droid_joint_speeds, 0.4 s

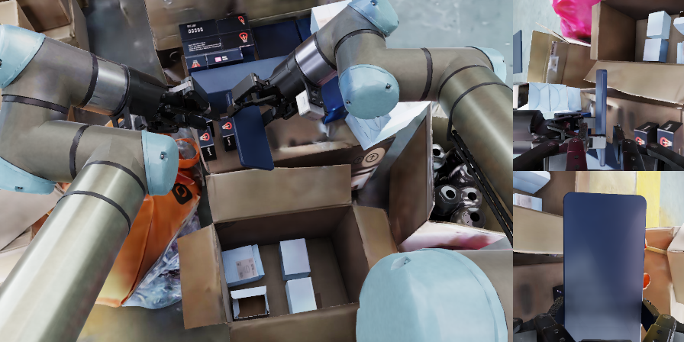R joints 86 -75 101 -106 -49 -14, 548 19 497, -8 67 -74, -9 73 68, 78. L joints 77 -90 114 -135 -131 -28, 499 87 583, 10 -69 -72, -9 71 -70, 30. Camera 119 32 1200, 41 -3 -91, -8 -100 0

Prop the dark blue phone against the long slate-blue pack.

[0.00, 0.05, -0.09, 0.08, 0.05, -0.03, 0.57, -0.04, 0.05, 0.03, -0.11, 0.01, -0.06, 0.66]
